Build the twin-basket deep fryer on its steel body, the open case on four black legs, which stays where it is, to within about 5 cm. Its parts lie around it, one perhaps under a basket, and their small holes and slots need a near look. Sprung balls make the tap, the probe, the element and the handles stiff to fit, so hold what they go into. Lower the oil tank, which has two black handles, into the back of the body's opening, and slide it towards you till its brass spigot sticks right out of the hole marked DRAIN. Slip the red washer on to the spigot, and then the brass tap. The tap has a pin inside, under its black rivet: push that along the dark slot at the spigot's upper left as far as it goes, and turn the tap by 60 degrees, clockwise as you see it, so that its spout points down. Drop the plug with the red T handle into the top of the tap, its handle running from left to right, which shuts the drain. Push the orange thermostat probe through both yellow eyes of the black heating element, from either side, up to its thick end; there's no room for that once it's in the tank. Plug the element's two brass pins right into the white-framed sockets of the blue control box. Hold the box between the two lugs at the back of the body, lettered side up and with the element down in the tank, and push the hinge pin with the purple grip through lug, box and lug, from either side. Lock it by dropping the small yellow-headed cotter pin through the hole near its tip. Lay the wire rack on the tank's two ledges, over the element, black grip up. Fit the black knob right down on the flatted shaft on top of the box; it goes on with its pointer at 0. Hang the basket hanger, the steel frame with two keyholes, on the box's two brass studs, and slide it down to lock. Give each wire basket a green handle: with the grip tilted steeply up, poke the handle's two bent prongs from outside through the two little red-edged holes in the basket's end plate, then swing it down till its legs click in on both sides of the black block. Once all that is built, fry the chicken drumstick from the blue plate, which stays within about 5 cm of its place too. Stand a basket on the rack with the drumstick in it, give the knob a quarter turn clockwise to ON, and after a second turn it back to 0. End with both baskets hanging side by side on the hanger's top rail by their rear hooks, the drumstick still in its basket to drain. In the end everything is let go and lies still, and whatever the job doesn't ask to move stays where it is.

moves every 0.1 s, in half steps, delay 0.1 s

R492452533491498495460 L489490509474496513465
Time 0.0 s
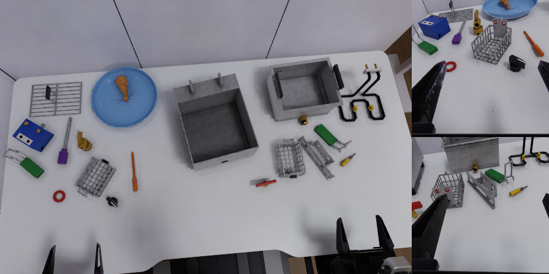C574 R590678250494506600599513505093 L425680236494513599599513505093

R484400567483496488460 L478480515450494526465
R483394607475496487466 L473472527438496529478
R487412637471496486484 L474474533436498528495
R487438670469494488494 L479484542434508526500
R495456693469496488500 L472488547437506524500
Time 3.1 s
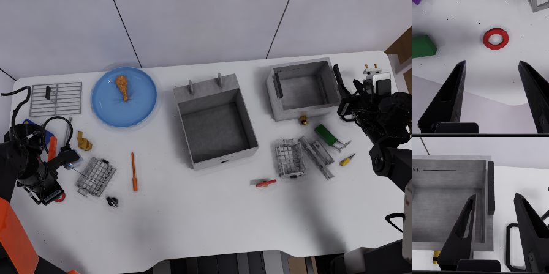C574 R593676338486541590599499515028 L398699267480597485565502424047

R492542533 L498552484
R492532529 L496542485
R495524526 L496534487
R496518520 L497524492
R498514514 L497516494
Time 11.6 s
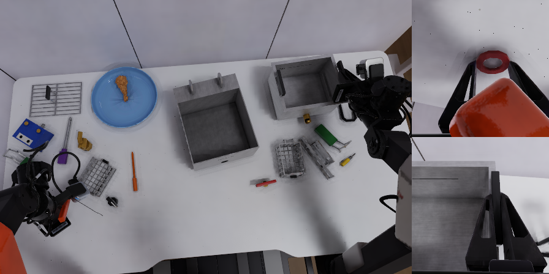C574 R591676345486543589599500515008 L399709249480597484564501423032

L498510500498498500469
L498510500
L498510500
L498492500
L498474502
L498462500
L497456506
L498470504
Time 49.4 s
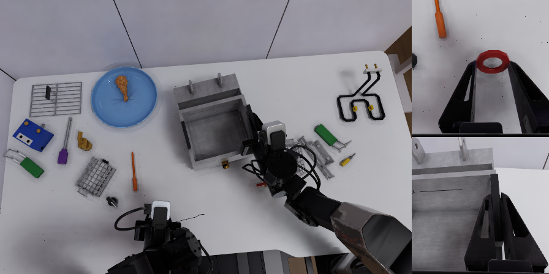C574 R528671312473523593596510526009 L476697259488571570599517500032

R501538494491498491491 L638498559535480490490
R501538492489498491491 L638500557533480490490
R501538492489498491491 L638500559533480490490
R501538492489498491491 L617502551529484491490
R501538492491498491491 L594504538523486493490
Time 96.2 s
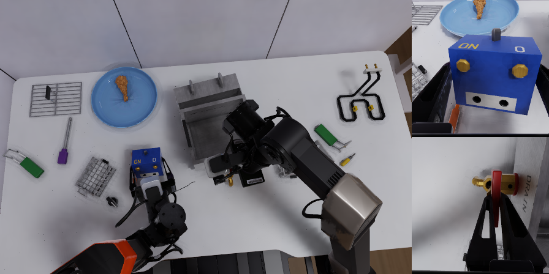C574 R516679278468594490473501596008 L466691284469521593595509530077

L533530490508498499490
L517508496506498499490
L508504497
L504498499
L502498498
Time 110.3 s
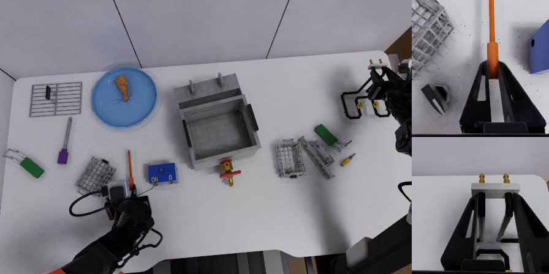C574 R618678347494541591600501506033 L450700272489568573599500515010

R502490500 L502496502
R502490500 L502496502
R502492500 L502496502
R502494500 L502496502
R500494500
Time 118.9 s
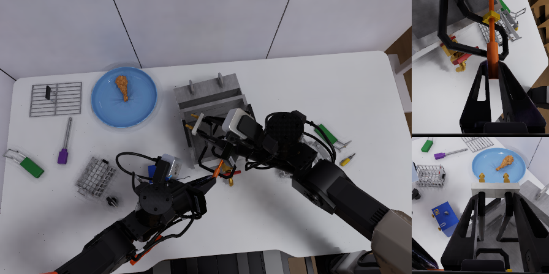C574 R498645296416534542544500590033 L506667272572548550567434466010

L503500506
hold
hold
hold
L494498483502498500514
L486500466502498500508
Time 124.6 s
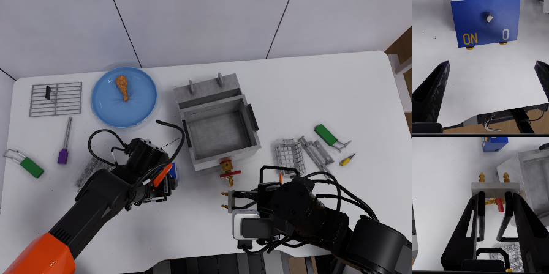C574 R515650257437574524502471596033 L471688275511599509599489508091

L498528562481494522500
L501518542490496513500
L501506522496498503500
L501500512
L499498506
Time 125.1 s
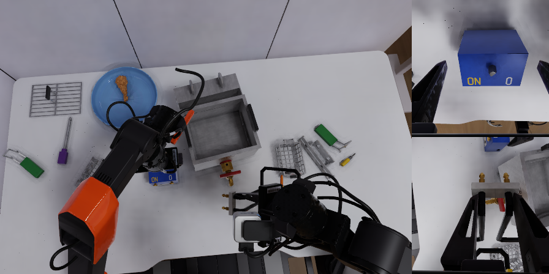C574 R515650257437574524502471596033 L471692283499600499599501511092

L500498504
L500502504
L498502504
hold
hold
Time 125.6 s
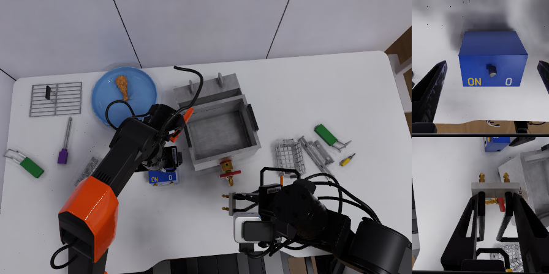C574 R515650256437574524502471596033 L470692283500600499599500512092

hold
hold
L502522498
L505544495
L501554488
L501550488
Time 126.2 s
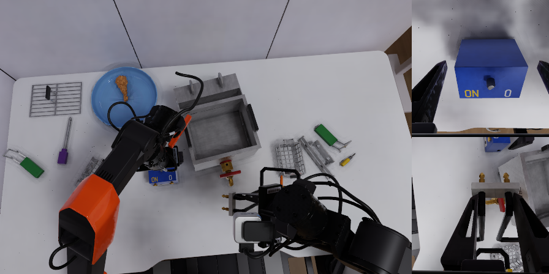C574 R515650256437574524502471596033 L471698284500600500599500512092

L501538490
L501532492
L500522496
L498514498
L498508498
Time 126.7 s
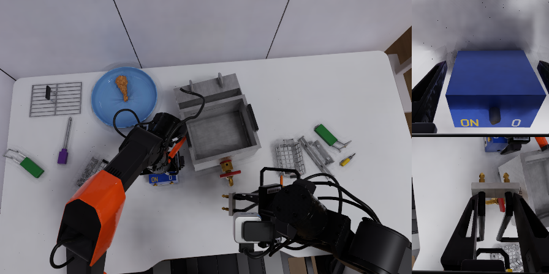C574 R515650256437574524502471596033 L471705284500600500599500512092

L499504496
L498502498500500500460
L500500498500500500460
L500500498500500502460
L500500498500502500460
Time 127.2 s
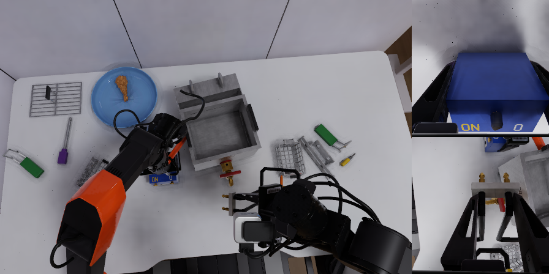C574 R515650256437574524502471596033 L471706283500600500599500512072

L500500498500502500460
L498500498500500500460
hold
hold
L502480498
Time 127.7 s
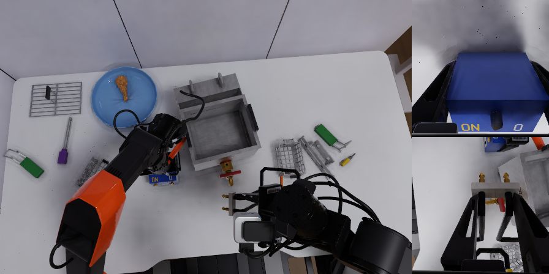C574 R515650256437574524502471596033 L471706283500600500599500512072

L504460499
L506450503
L507450509
L505468505
L505484507
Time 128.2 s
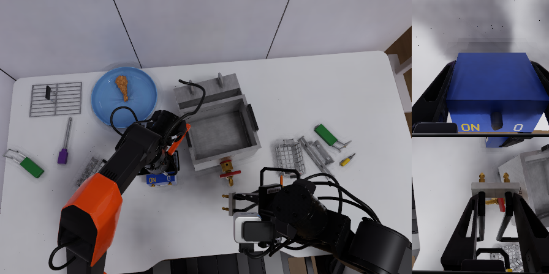C574 R515650256437574524502471596033 L471699282499600498599501512072

L504494502
L504496502
L504496502
L504496502
L502496502
hold
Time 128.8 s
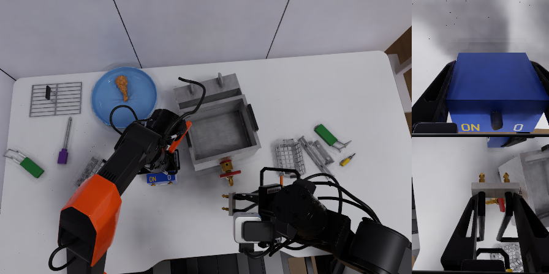C574 R515650256437574524502471596033 L471698282500600499599500512072

hold
L509472473498474486490
L517444444495448473490
L517426430494440469490
L519428428494440467490
L524434436494440467490
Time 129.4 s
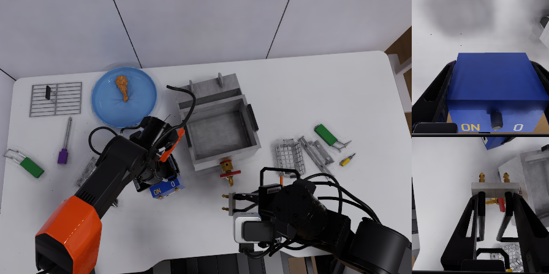C574 R515650256437574524502471596033 L476685272521598499583482553072

L529434443494442469490
L540434456494442469490
L549434466494442467490
L555434475496442467490
L559434479496442467490
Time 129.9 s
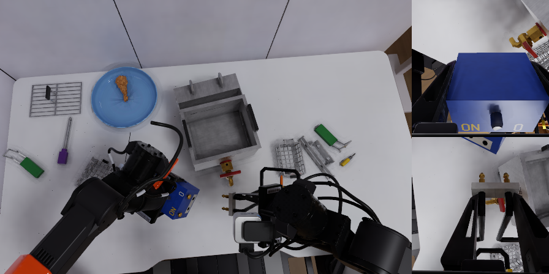C574 R515650256437574524502471596033 L486669262544589512533471590072

L552444486499454474490
L544456489501468478490
L529472493500480486490
L517482494499490492490
L508492499500496496490
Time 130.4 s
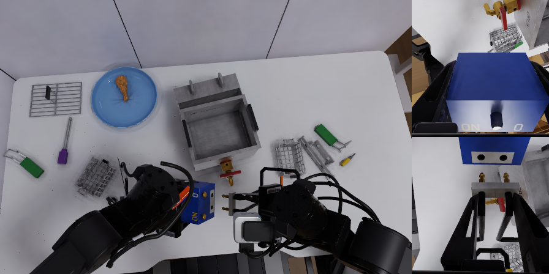C574 R515650256437574524502471596033 L494660259552582524502471596072

L504496500
L504496502
hold
hold
hold
hold
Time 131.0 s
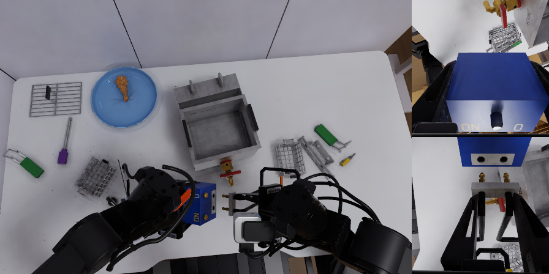C574 R515650256437574524502471596033 L495660259553581525500470596072

hold
hold
R488504501
R475508503
R480508502
R490508503
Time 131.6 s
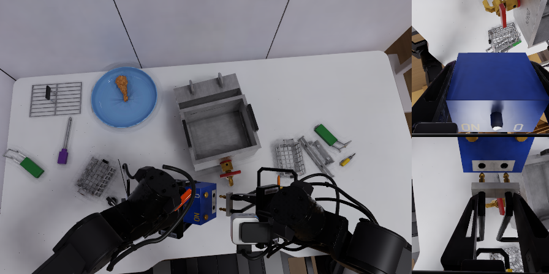C574 R513650256436573523501471596033 L495660259553581525500470595072

R496504501
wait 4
R496502503
R491502505
R492504503500500498490
R492508503
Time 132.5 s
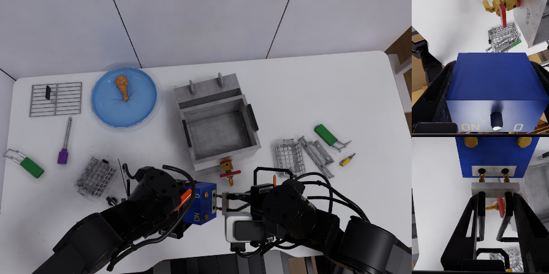C574 R512651257436573524501470595033 L495660259553581525500470595072

R494508501
R494508501
R494508501
R494508501
R496506501
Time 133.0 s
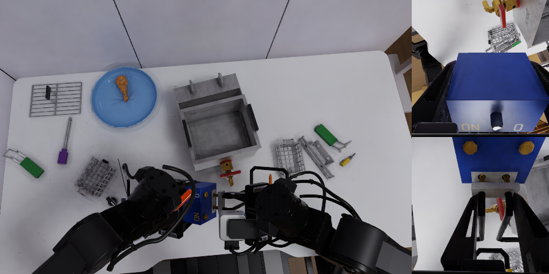C574 R510652257437574523501470596033 L495660259553581525500470595072

hold
hold
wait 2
R494506501
R488508503
R484510502
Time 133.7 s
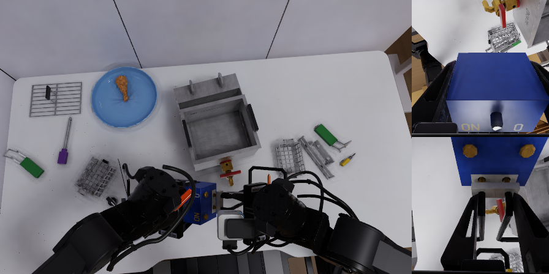C574 R509653257437574524501470595033 L495660259553581525500470595072

R481512504
R488506503
R490504501
R492502501 L504496500
R494502501 L504496500
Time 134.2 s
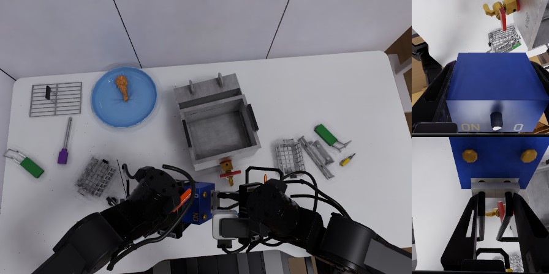C574 R507654257437574524501470596033 L494660259552582525500471596072

R494502501 L504496500
R494500501 L502496500
R496500501
hold
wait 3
L500500500500500500517
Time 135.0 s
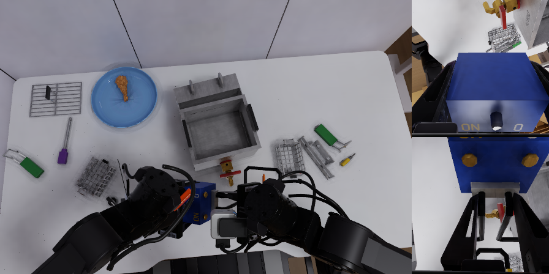C574 R507654258437574524501470596033 L495660259552581525500470596072

L502498500500500500517
L500500500500498500514
R502496500 L492512499497498506500
R504490499 L494514499497498506500
R502490498 L496510501
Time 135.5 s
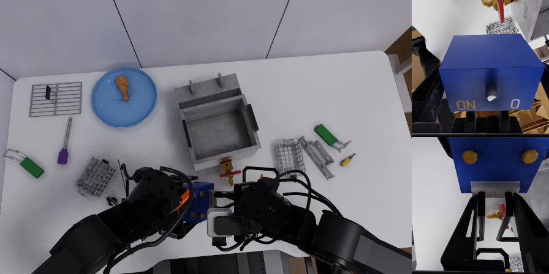C574 R506656258438575523501471596033 L496658259554580526500469595087

R502494498 L498506502
L484488496
L473468491
L469450488
L469444488
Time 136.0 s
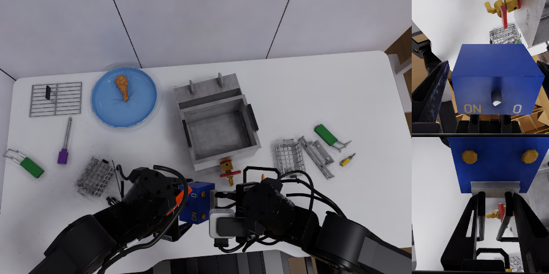C574 R506655258438575523501471596033 L491655257552582524500471596087

L475456491
L482466496
L490482499
L496490501
hold
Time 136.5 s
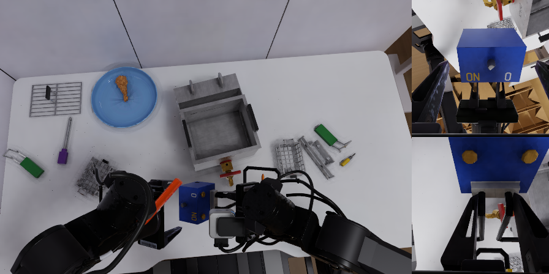C574 R506655258438575523501471596033 L488649256552581525500471596087

hold
hold
hold
R507480525503522506490 L452512528494476497461
R514460552506542513490 L404528557489452495461
R517446558508548517490 L370538561489436493475
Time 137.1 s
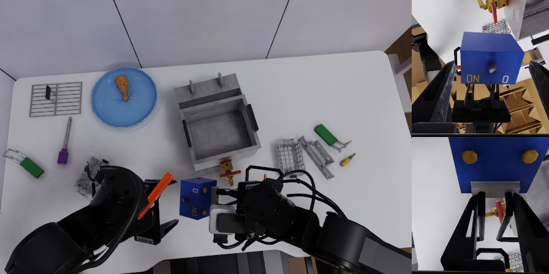C574 R508652262440573533516470594033 L480650261551581530485474595055

R519444557508548519490 L363540550489434493494
R522446551507546521490 L361546535489432491500
R524446549507544521490 L361550531491432491500
R529444546509544523490 L367564536491434491500
R533444544509544525490 L374572545491436489500
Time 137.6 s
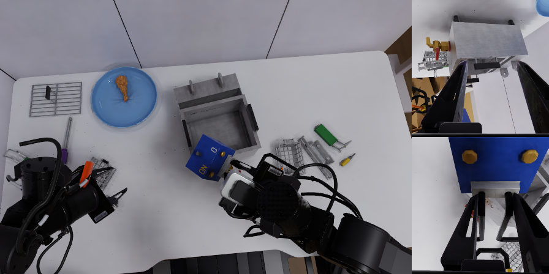C574 R514640276449559562558471576033 L448661273535579549434484574050

R536444539509542527490 L383582550491442489500
R538442537509542529490 L389586555493446491500
R534446538509542529490 L388592547493448491500
R529450542509542529490 L385594534493450489500
R516460554509540529490 L381594516495450489500
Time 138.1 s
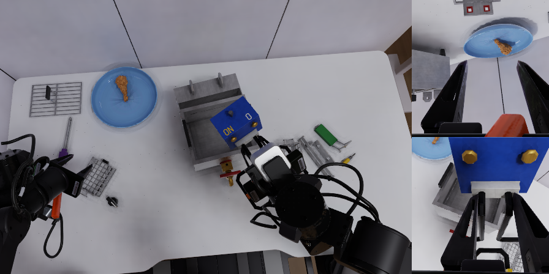C574 R522627285464543582587485546033 L420679286517578560407493536050

R504470565509540529490 L381594504497450490500
R472502579507530521490 L402580490497460490500
R447528590504520513490 L422566482497468492500
R432558592500510504490 L450542484497478494500
R430576592 L469526488499486496500
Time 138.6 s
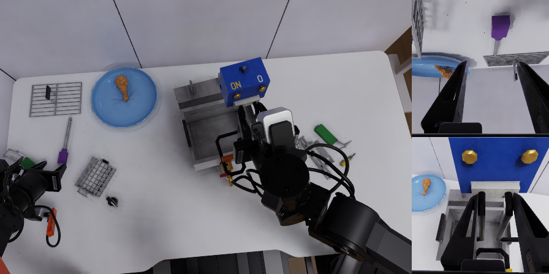C574 R516625303475531592597501525033 L397695285503578562400499506050

R440580581497500494490 L489514495498494498500
R453566571 L497508496
R472544549 L500504496
R482528532 L500504498
R492512515 L500504498
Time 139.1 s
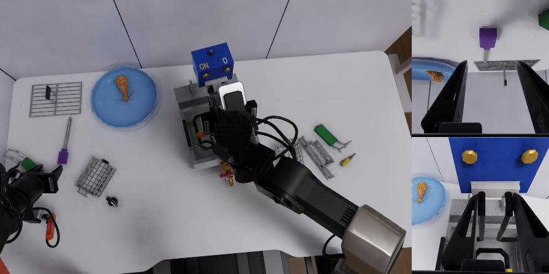C574 R506639316476534591597499526033 L396697284502578562400500503050

R497500508
R500496504
R502494502
R502496502
R502496502
R502496502
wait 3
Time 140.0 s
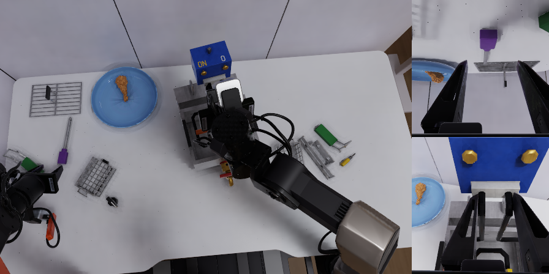C574 R506639317476533591597499526033 L396697284502579562400501503050

hold
L503520512500500500487
L505540525500500502487
L509552525498502500493
L511550524
L507538521
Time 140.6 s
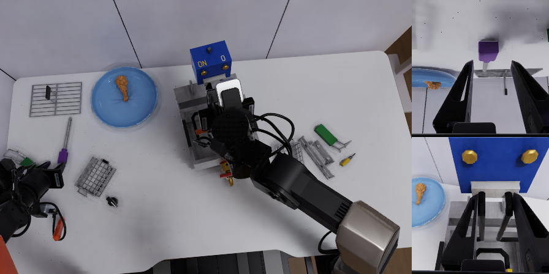C574 R506639317476533591597499526033 L396705289502578562400500502037

L508530519
L506518513
L505512509
L503506504
L504506500
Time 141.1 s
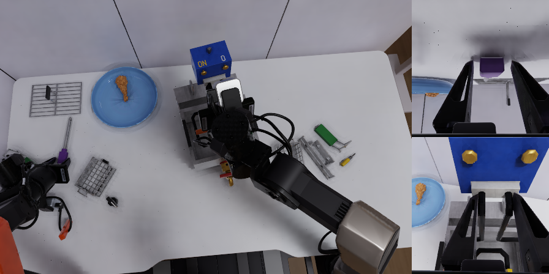C574 R506639317476533591597499526033 L396708292502578563400500503037

L504506499498502500462
L504506499498502500462
L502506498498500502477
L502506498498500502479
L502506498498502500479
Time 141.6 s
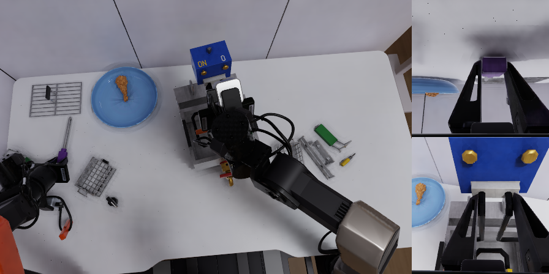C574 R506639317476533591597499526033 L396708292501578563400499503022

L504506497498502500479
L502506496
L502504496
L500484498
L500464498
L498448502
L493436507508500503490
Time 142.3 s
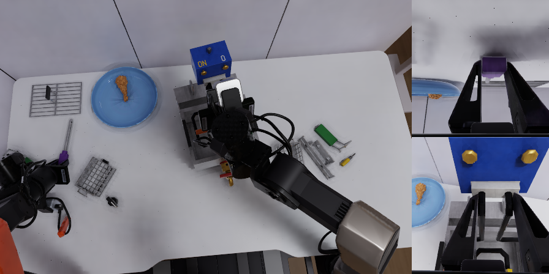C574 R506639317476533591597499526033 L398707290504581558400503504021

L490446515511500505490
L490464513509498505490
L493478511508498503490
L495480509508500503490
L495480509508500503490
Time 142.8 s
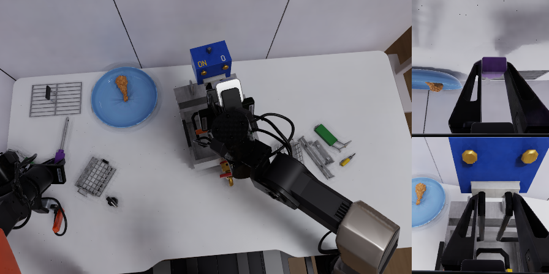C574 R506639317476533591597499526033 L398703290503580560400501504021

L495480509508500503490
L495484507
L495490505
L498494504
L498498502
